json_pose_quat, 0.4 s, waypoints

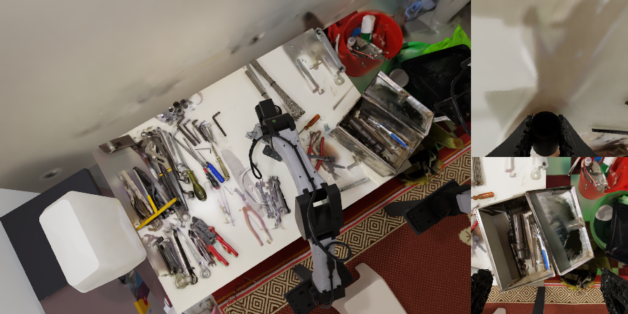R 274 -272 306, 44 1 -90, 0 -100 -1, 94. L 425 85 16, -12 -21 -97, 50 -85 12, 23. Camera 316 335 1032, 16 -10 -98, -53 -85 0
{"right": {"position": [0.274, -0.272, 0.306], "rotation": [0.007, -0.975, 0.001, -0.224], "gripper": 0.094}, "left": {"position": [0.425, 0.085, 0.016], "rotation": [0.087, 0.959, 0.255, -0.087], "gripper": 0.023}}

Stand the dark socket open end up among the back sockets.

{"left": {"position": [0.441, 0.088, 0.094], "rotation": [0.107, 0.967, 0.228, -0.018], "gripper": 0.000}}
